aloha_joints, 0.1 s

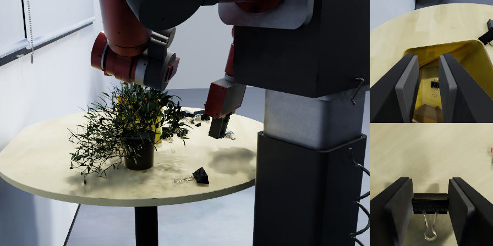R joints 134 -109 21 77 25 -100 -125, 336 -66 49, 22 9 -97, 36 -93 0, 30. L joints -130 -115 141 -52 3 53 -21, 620 19 148, 60 -38 -70, -61 -79 -9, 17. Camera -503 771 411, 73 -63 -28, -65 -76 0
[-2.267, -2.007, 2.454, -0.907, 0.051, 0.933, -0.361, 0.22, 2.346, -1.906, 0.359, 1.336, 0.442, -1.742, -2.173, 0.39]

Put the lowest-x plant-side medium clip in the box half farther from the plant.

[-2.232, -1.984, 2.469, -0.989, 0.059, 0.967, -0.360, 0.31, 2.406, -1.948, 0.450, 1.228, 0.465, -1.774, -2.062, 0.25]
